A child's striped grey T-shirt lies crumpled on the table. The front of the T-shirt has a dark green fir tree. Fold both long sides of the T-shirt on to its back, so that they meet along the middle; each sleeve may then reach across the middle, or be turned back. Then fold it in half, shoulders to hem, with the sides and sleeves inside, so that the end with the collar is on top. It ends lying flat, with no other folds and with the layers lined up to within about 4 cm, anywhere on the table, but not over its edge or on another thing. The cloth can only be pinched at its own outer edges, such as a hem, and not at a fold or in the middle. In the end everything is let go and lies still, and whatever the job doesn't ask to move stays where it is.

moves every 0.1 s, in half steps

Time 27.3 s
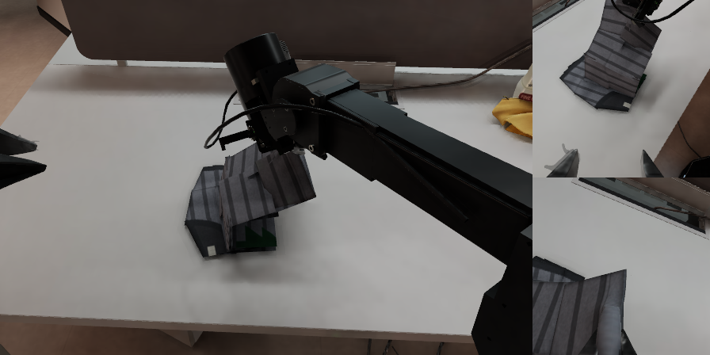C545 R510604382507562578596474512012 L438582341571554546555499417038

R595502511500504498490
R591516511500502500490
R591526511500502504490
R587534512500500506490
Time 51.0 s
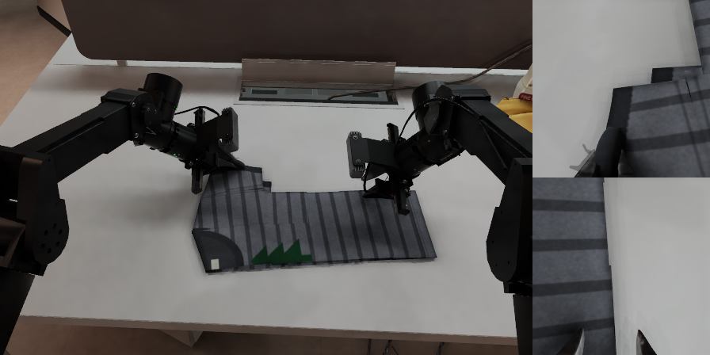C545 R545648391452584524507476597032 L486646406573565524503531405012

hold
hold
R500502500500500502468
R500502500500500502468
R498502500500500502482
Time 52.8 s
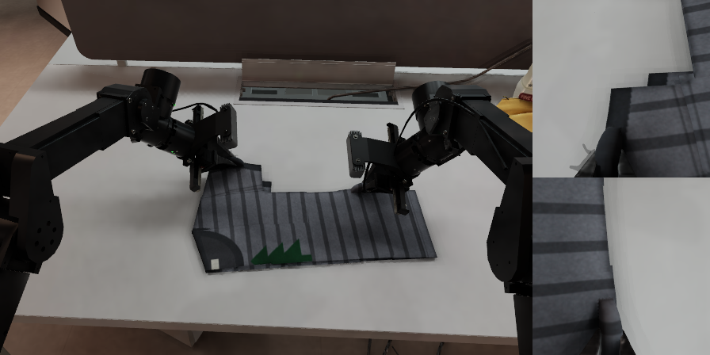C545 R544647391451583525507475597011 L486641405573564524504531405012

R498450506516498495490 L501426478502492500490
R500442494512498495490 L502426466502494502490
R503444478506498496490 L504434456500494502490
R506446466 L504438452498494502490
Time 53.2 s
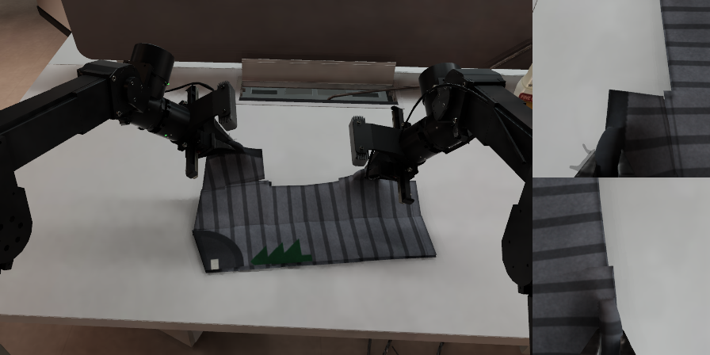C545 R544637389451582530506470595011 L486626397572564526506532406012

R506448462500496496490 L504440452500494502490
R506448462 L501440450500494502490
R506448460 L501440450
R506454464500496498490 L502450458
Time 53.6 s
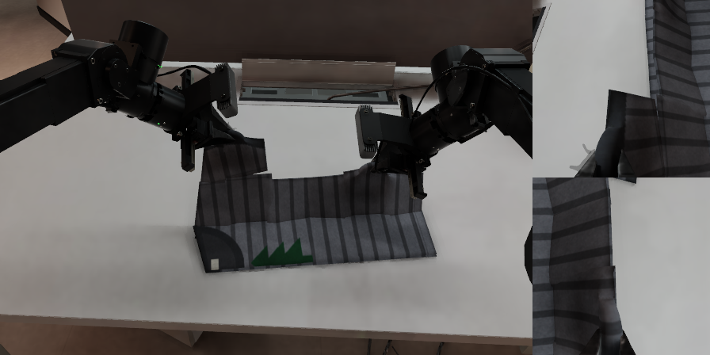C545 R544627383451582529504469595011 L487612388572563528508534406012

R506462470 L500462464498494502490
R505476476 L499480472496494502490
R501480482 L499486480496496502490
R501488490 L498496492
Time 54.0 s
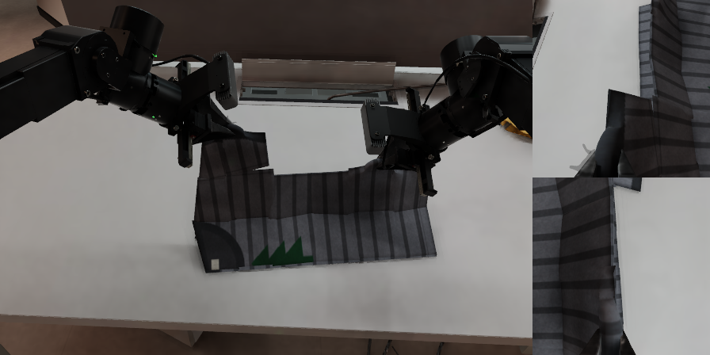C545 R545622379451582528504470595011 L488606382572564529509533406012

R502494494 L498504498
R500498496 L498506502
R500496498 L498506502
R500496498 L498506502
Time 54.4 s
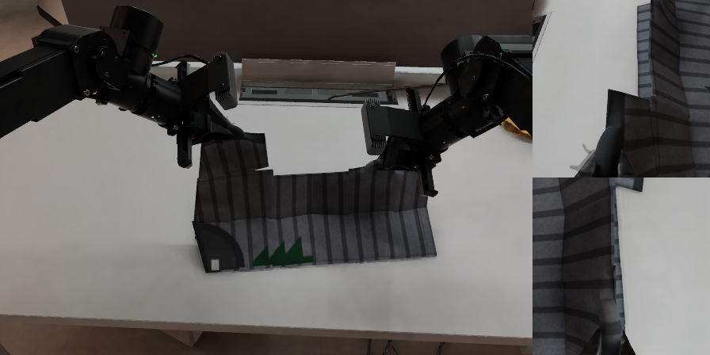C545 R545622379451583528504470595011 L487607382571564529509532406012

R500496498 L500504502
R500496500 L500504502
hold
hold
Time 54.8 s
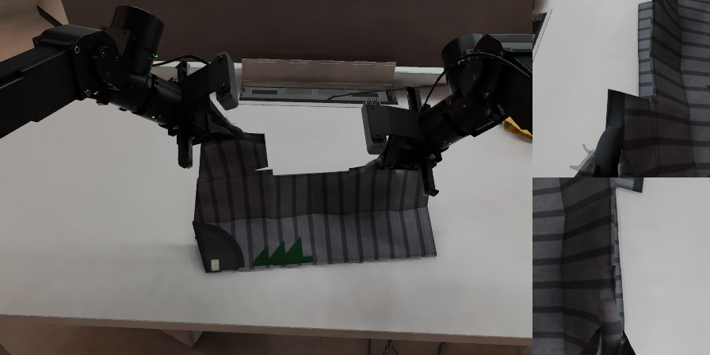C545 R545621378451583528503470595011 L487607382571564529509532406012

hold
hold
R501490490 L501492486
R503482478 L502482470
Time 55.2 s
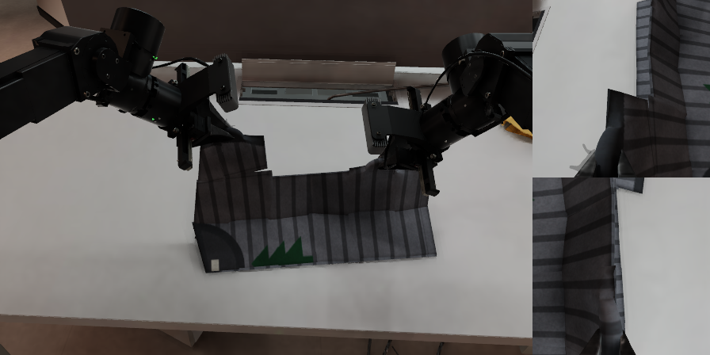C545 R545620377451583528503469595011 L487607381570565529509532406012

R504468462 L505462448
R504460452 L507448434
R505460448 L506450426
R503464446 L504456424
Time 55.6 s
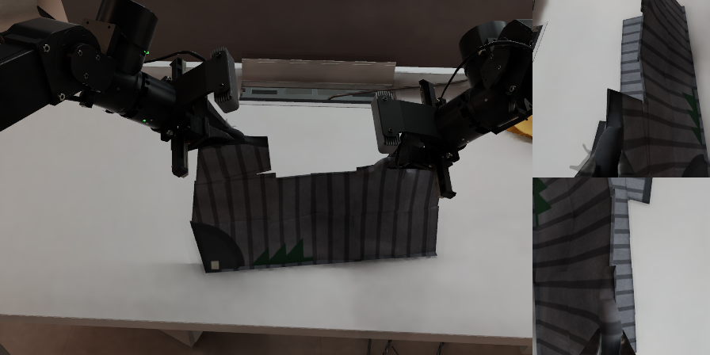C545 R546612369451582529503469595011 L489597368571564529509533406012

R505476440 L504472422
R505484434 L504482418
R505492434 L506492418
R505498436 L506494420
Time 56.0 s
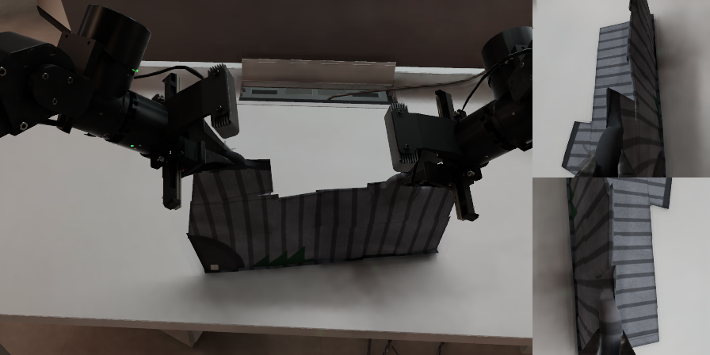C545 R547608355452583528503470595011 L489594351570565529509532406012

R503508440 L508504421
R503516442 L508514421
R502518452 L507516436
R502516460 L505514450
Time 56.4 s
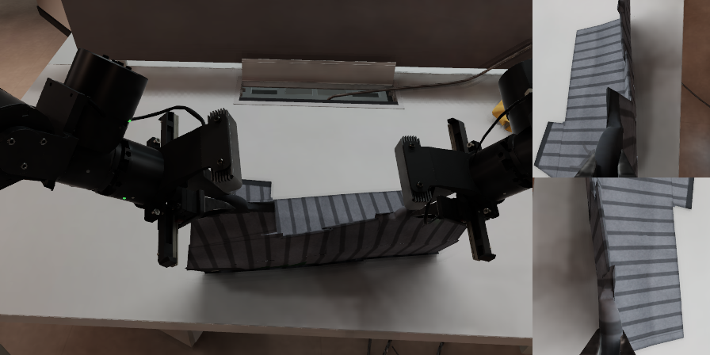C545 R547611343452583528503469595011 L491597336570565529508532406012

R501512472 L504508466
R501510482 L503506476
R500506492 L501502490
R500504498
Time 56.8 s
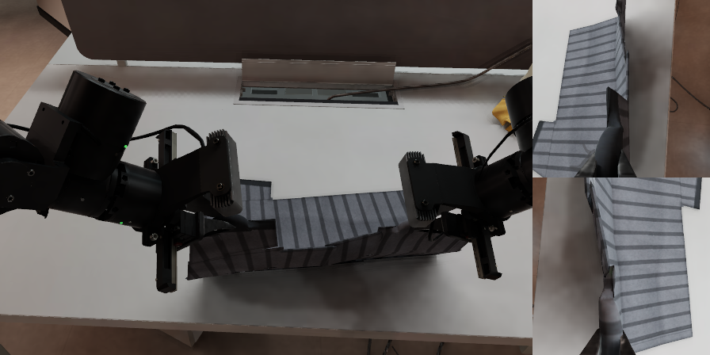C545 R548611340452583529503469595011 L491598331570565529509533406012

hold
R498504502
R498504502
R500504502
hold
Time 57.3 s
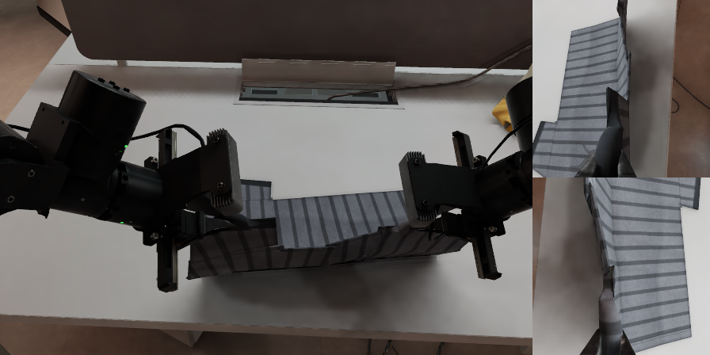C545 R548612340451582529503469595011 L491598331570564530509533406012

hold
hold
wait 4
R499510512498498500490 L499508516498500500490
R497520524494498500490 L498516534494498500490
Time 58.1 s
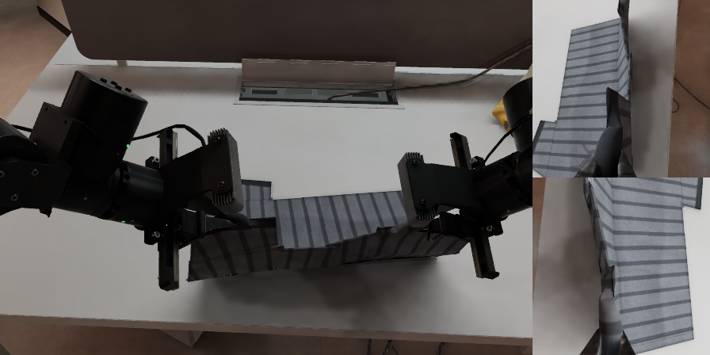C545 R548614342451583526503471596011 L490600334570566529511531406012

R498530540490498501490 L499526556490498499490
R499536552488498501490 L500530568488500497490
R498544546486498499490 L498540568488502497490
R496548536486498499490 L497544564488502497490
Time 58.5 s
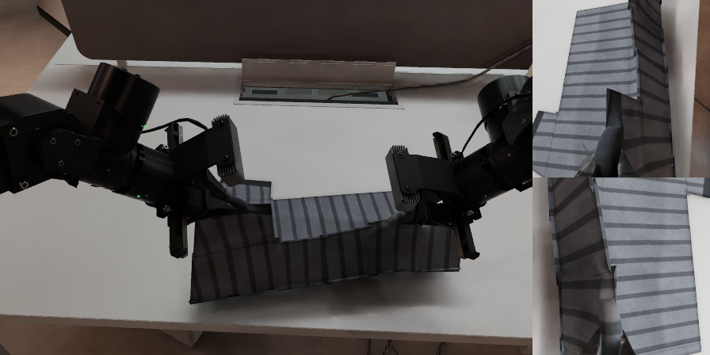C545 R548622351450584520502478598011 L490607346569567526513523404012

R495548528488498499490 L499548560488504495490
R497548526488500499490 L499550560488504495490
R499546524492500498490 L499556554492504496490
R499546520 L498558548496504496490
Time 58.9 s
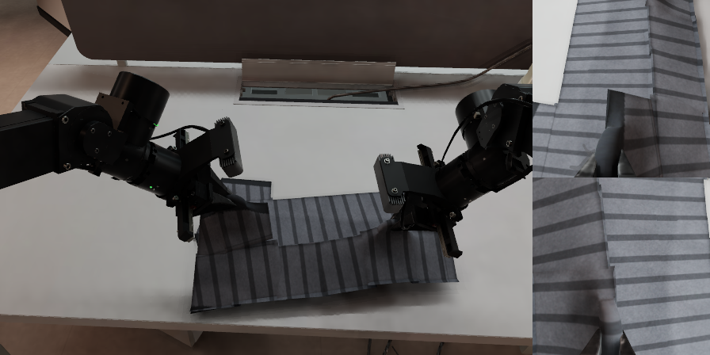C545 R547632355450585513501485599011 L489619358570569520513516402012

R499544516 L500562544
R499544514 L500566542
R500546506 L502572530
R502546498 L501576518
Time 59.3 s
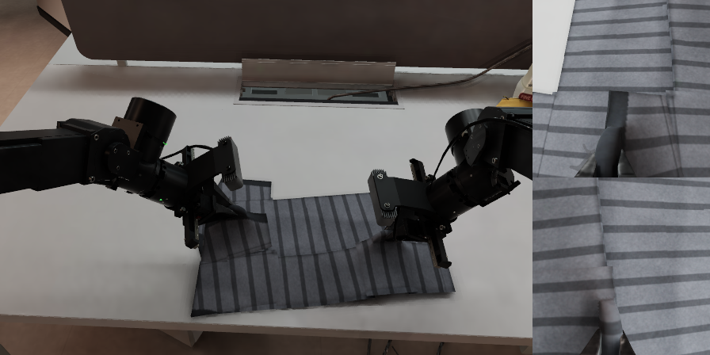C545 R547640357450586513501485599011 L488634365570568520513515402012

R502538494 L500568506
R502530492 L502556502
R502522494 L502538500
R502516496 L502528500
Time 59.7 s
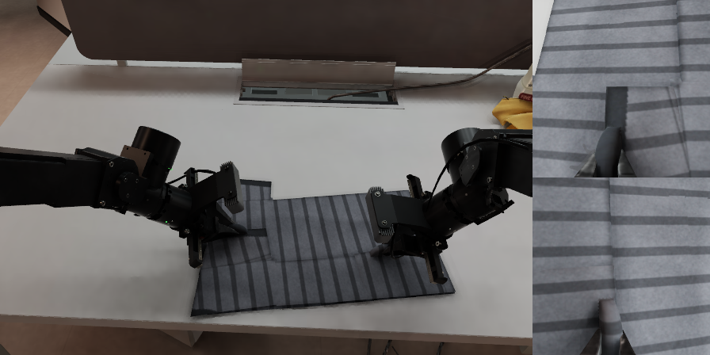C545 R547646355450585513501485599011 L488644365570568520513516402012

R502506498 L502514498
L502506498
hold
L500500496
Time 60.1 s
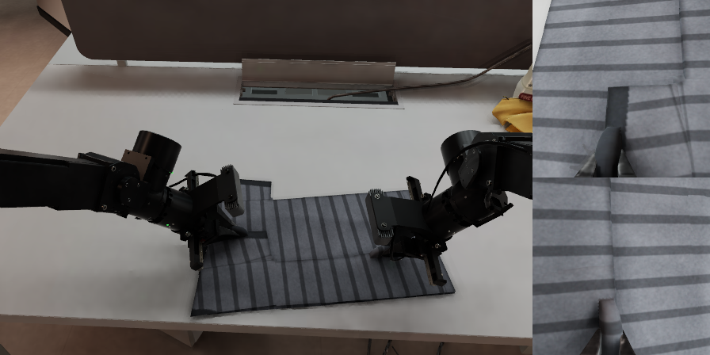C545 R547647355450585513501485599011 L488646365571568520513516402012

L500500496
hold
hold
hold
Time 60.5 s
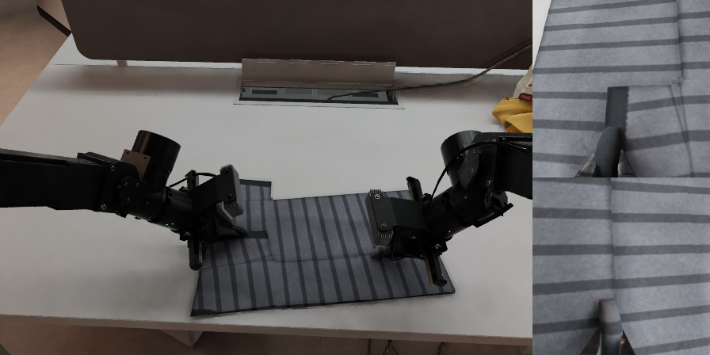C545 R547647355450586513501485599011 L488645365571567520512516402012

hold
hold
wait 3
R500500500498500500527 L500500500500500500526
R500500500498500500527 L500500500500500500526
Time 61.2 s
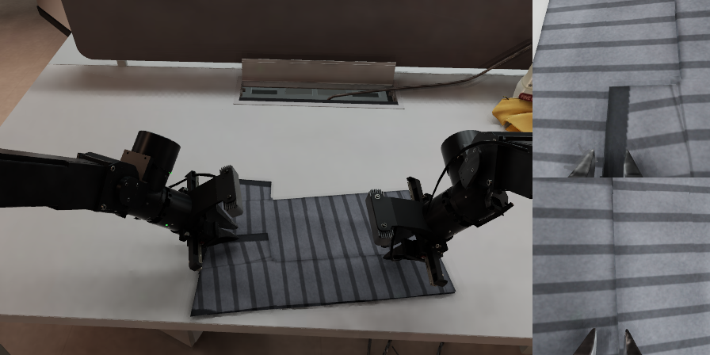C545 R547647355451586513501486599025 L488646365571567519512515402026

R500500502500500500519 L500500500500500500519
hold
hold
hold
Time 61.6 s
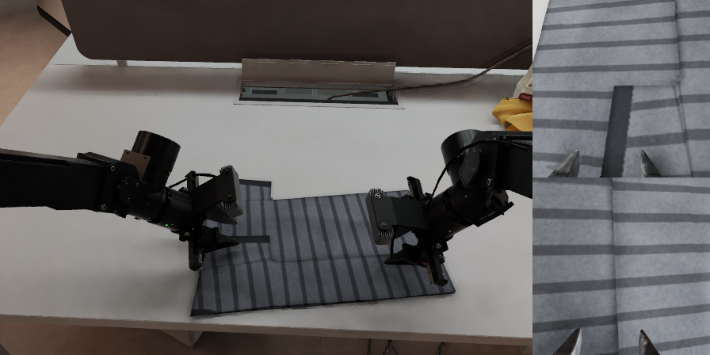C545 R547647355451586513501486599036 L488646365572567519512515402036

hold
R506468500 L492472498
R512436497 L484444495
R517390481500508508500 L499406514
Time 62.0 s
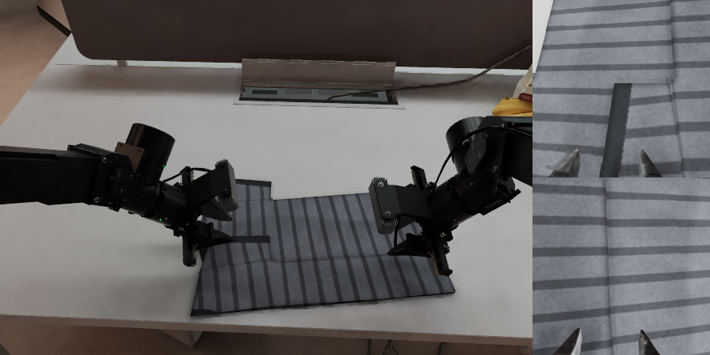C545 R548639355451586514502485599036 L487640365571568519512515402036

R520362467499518516500 L520386533500502496500
R513350447498534534500 L555424553494502492500
R505352434496546546500 L582470566488504493500
R502356430497552550500 L587538566484504495500
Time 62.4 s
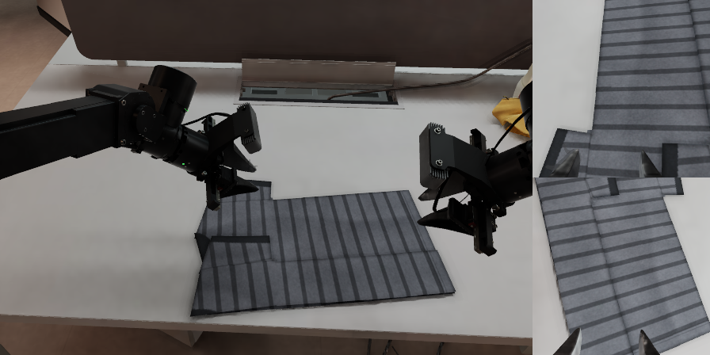C545 R552610346440575529528486595036 L498628378575564516510513401036

R503356434497554552500 L581564564484502493500
R501376444496546546500 L559574549490500495500
R500396452496538540500 L540572532
R500430464496528530500 L527548523
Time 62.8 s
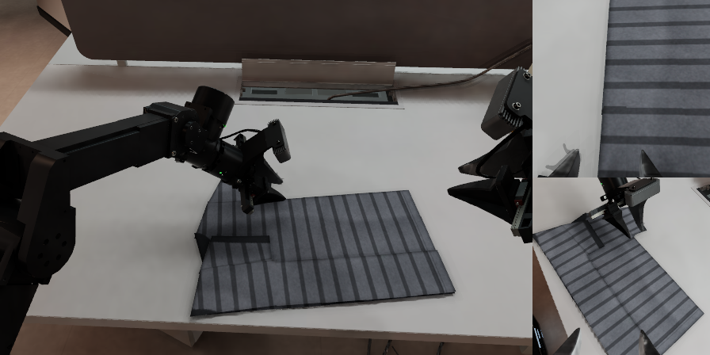C545 R553587336435559548557496582036 L508644386576564511510505401036

R499448474497520524500 L521532519
R499474488497510514500 L513510511
R498488496498504508500 L508496506
R498496500 L506490504
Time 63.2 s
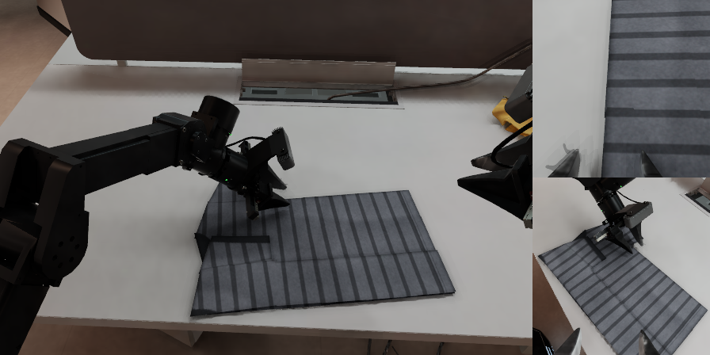C545 R553583334434555551563502578036 L510647388576564511510506401036

L506490504
R498496500 L504492504
R498496500 L504492504
L504492502
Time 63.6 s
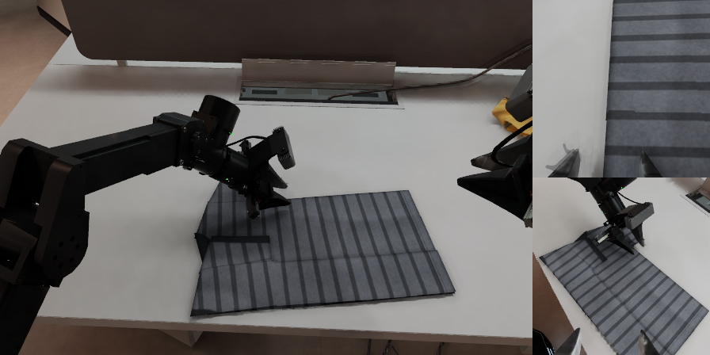C545 R553583334434554551563503578036 L510647388576563512510506401036

L502494502
L500496502
L500496502
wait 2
L498502500
L494508498
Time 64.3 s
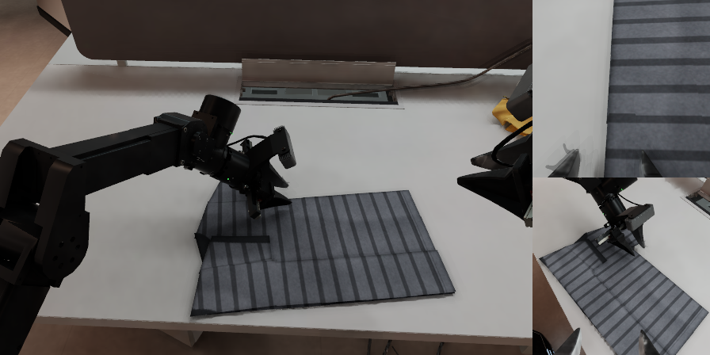C545 R553582334433554551562503578036 L510647388577563512510507401036

L494512496
L494514496
L494512498
L496510498
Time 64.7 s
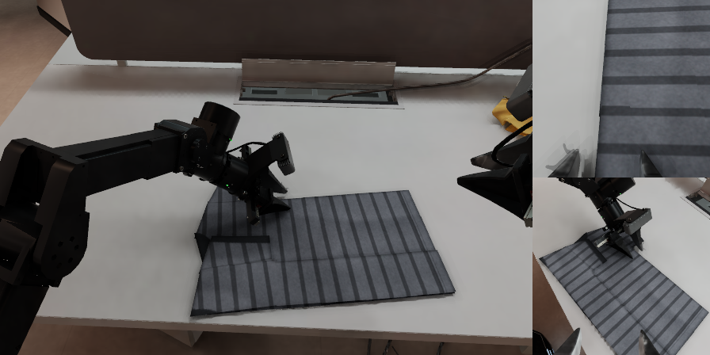C545 R553582334433554551562503578036 L510650387577563512510506401036

L496512498
L496514500
L498516500
L496522500
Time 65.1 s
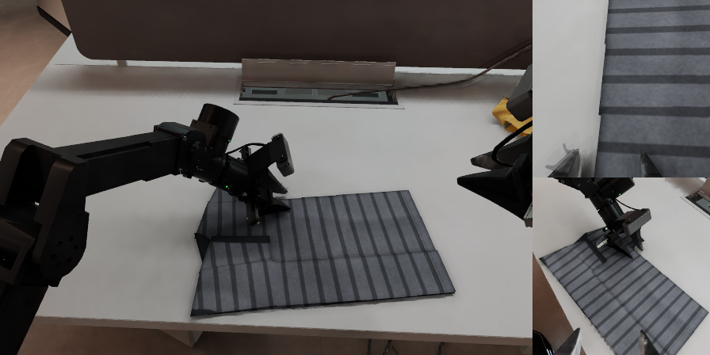C545 R553582334433554551562503578036 L510650387577562512510507401037

L496526498
L494530498
L494534500
L500500500500500500500
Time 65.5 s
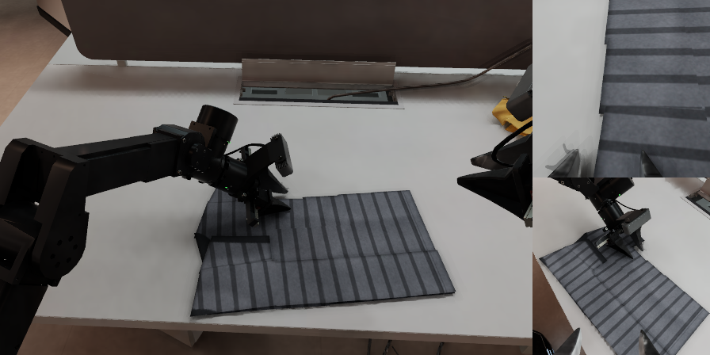C545 R553582334433554551562503578036 L510650387579561512510508401037

hold
L500506498
L500506498
L500506498
L500506498500500502464
L498506498500500502464
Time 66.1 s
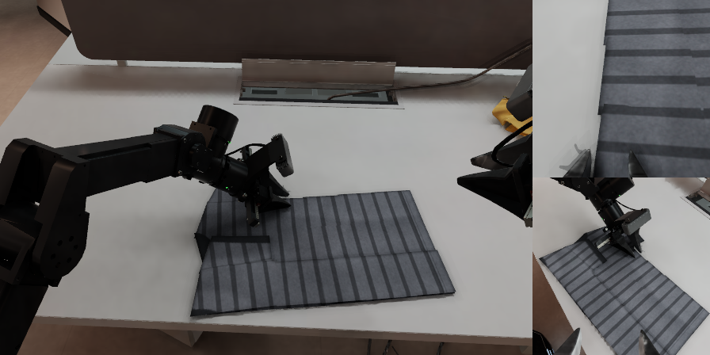C545 R553582334433554551562503578036 L510650387579561512510508401017

L498506500500500502478
L498504498498500500489
L498504498498500500489
L498504498498500500489
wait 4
L502480496
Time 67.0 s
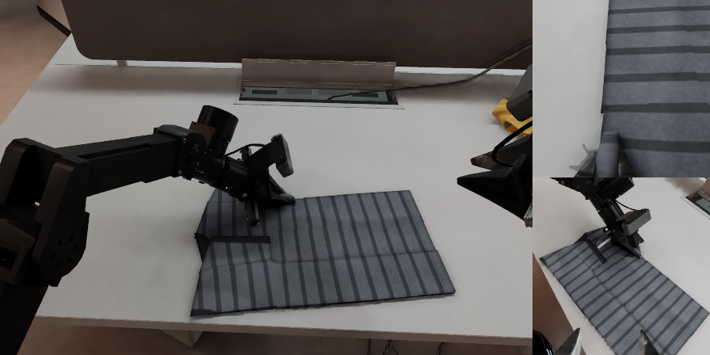C545 R553582334433554551562503578036 L510650387578561512510508401012

L502456494498500502490
L503420488500498504490
L507390486504498504490
L512384469510498503490
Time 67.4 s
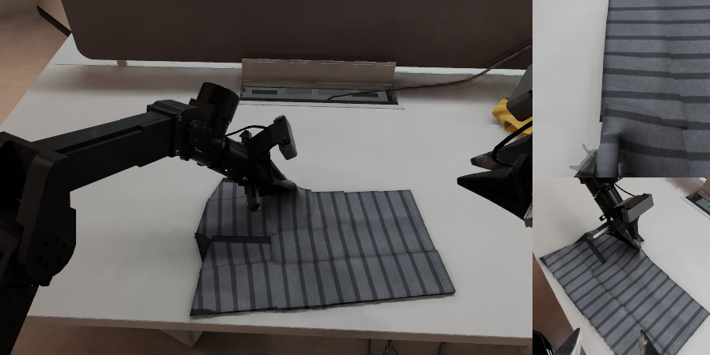C545 R553582334433554551562503578036 L511634383577563513510508401012

L510394455514498503490
L509418437522498503490
L510432425528500503490
L514452419536500500490
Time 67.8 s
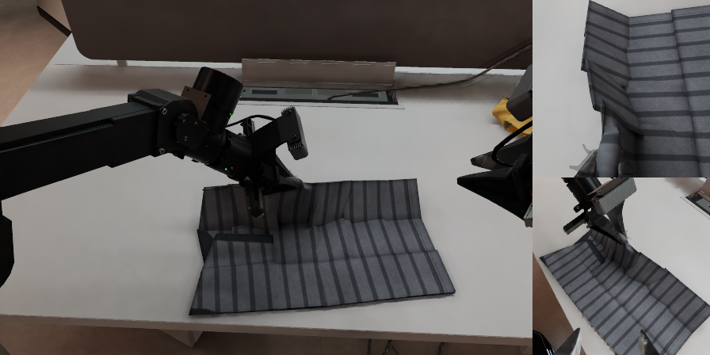C545 R553582334433554551562503578036 L512623369575564519509519402012

L516466415540498500490
L518496421536498500490
L516518427530498498490
L513546443528496497490
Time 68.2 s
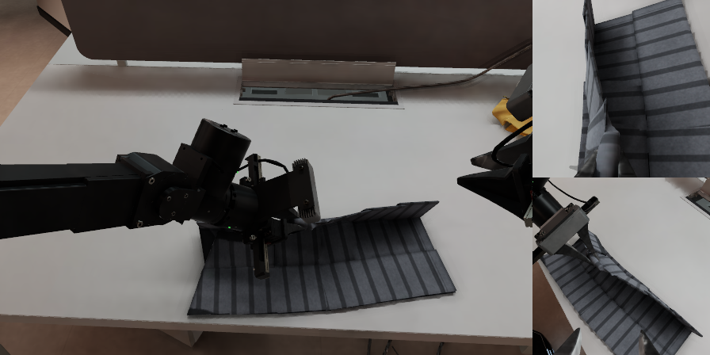C545 R553582334433554551562503578036 L513628351573562529506536407012

L512558455532496496490
L510552491532498496490
L509540518532498496490
L506526534528498497490
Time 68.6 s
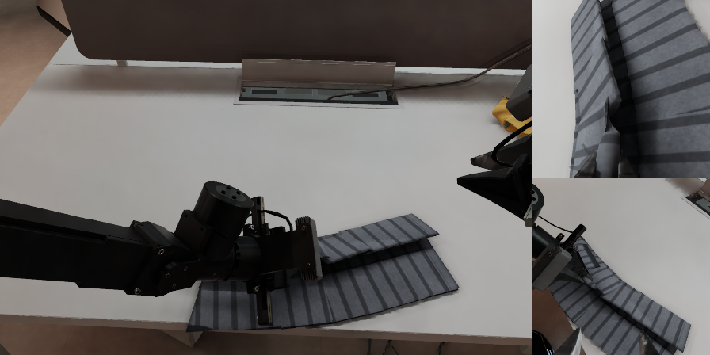C545 R553582334433554551562503578036 L515639347573556538506550414012

L502520532522498497490
L499508522512498497490
L499502512506496500490
L500498506
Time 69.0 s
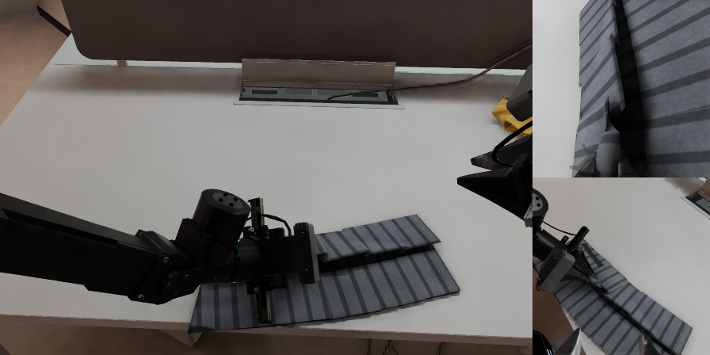C545 R553582334433554551562503578036 L514642350574553542507555417012

L500498506
L500496506
L502496504
L502498504
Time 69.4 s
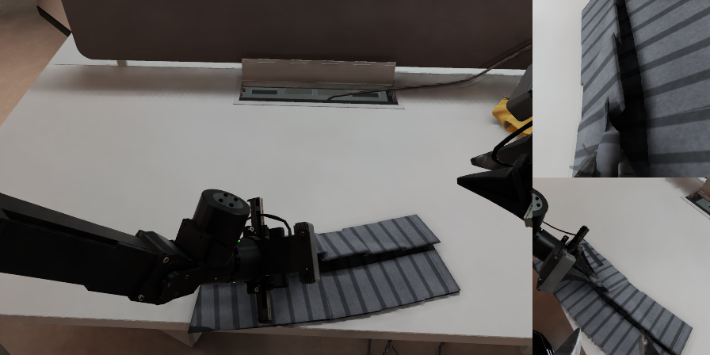C545 R553582334433554551562503578036 L514641350573553543507556418012

hold
hold
hold
hold
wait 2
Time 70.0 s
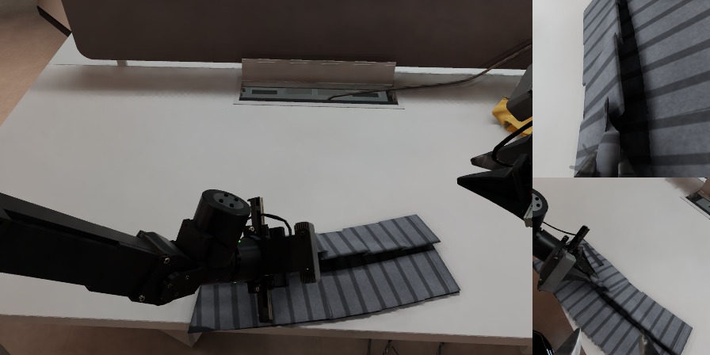C545 R553582334433554551562503578036 L514641351573553543508557418012

R500500500500500500495 L500500500500500500526
R500500500500500500495 L500500500500500500526
L500500500500500500519
hold
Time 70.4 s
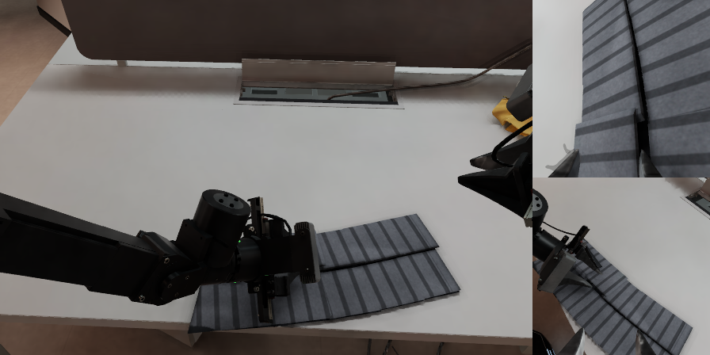C545 R553582334433554551562503578032 L514641351573553543508557418036

hold
hold
hold
L490468495
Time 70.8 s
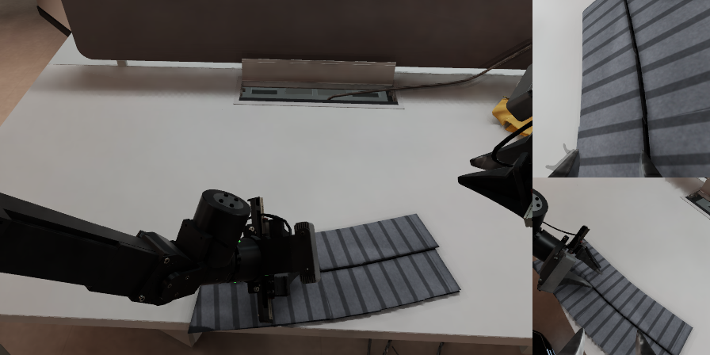C545 R553582334433554551562503578032 L514641350573553543508556418036

L479436489
L445402483494496496500
L415392478486492493500
L385406478475484489500
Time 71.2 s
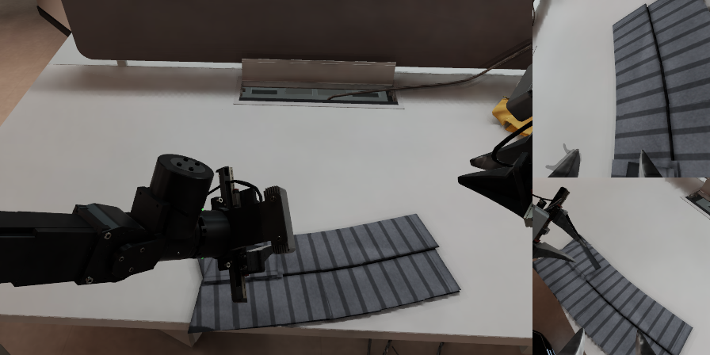C545 R553582334433554551562503578032 L503621348573551545514554417036

L373424475467482488500
L369432475463480486500
L370432473463480484500
R474520501498508498500 L370430471463480484500
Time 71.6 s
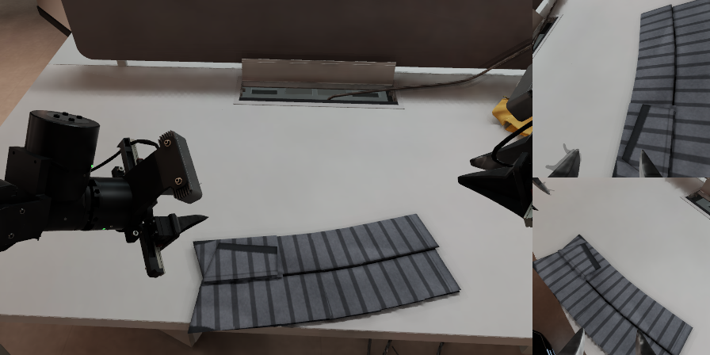C545 R552583334434554552563503578032 L476605346571552547533535412036

R448540503498516498500 L372428473463482484500
R416564510496530494500 L374426470465482482500
R399578519494542494500 L374428468463482482500
R393582524494550494500 L394438469467486484500
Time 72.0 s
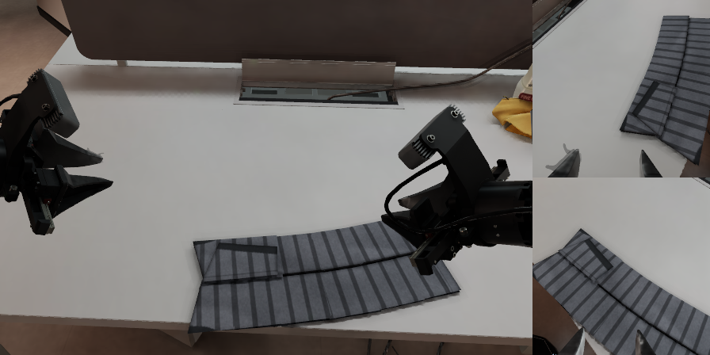C545 R532598332443560556572503569032 L450589344569553549550514414036

R397580527496554496500 L414450468471490485500
R397578527496554496500 L443468473477496489500
R395578527498554496500 L461476478484498491500
R393578524498554498500 L483486483492500492500
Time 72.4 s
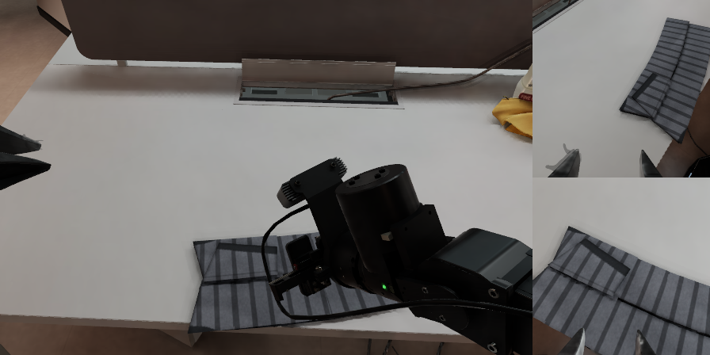C545 R509617334464567565588501547032 L438582342569555547556501417036

R393578522498552498500 L499494488496502494500
R393576522500552498500 L506496492498504496500
R393576520502550498500 L506496492
R415572516504534500500 L506496492
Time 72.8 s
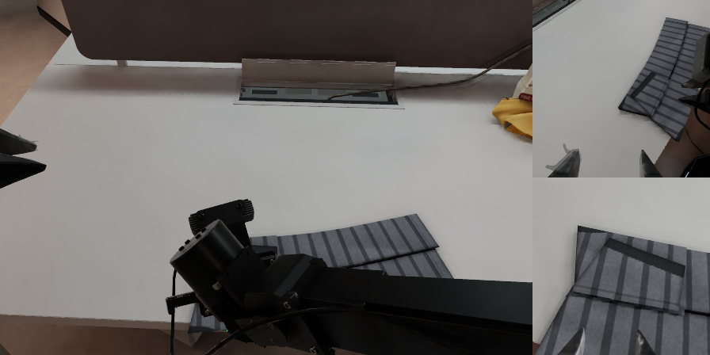C545 R486634336484571569597499523032 L438582341569555546556500417036

R438568511504520500500 L506496494
R461546514506512500500 L504498496
R471530514508508502500
R484508509508506502500
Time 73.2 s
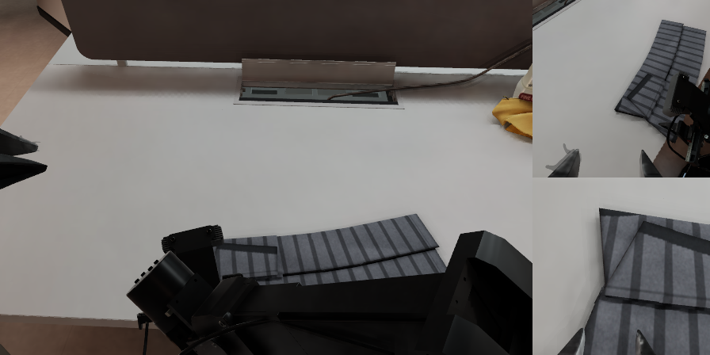C545 R478645336488571569598499519032 L438582341570554545555499416036

R496496508506506500500
R503490510506506500500
R506494508506504498500
R508496506506504496500
